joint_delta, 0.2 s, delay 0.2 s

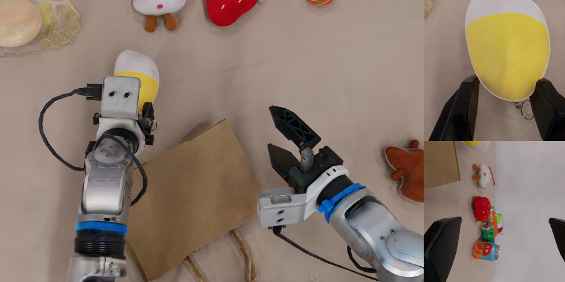R joints -81 -77 84 -30 12 30 -12, 372 -96 169, 86 45 -23, 24 2 97, 79. L joints -76 14 -10 62 -19 39 -4, 493 84 61, 78 -18 -60, -24 -97 -3, 39. Camera 141 23 817, 34 -6 -94, -17 -99 0

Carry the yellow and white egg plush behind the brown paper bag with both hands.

R500500500500500500500501 L463480525620497434504473
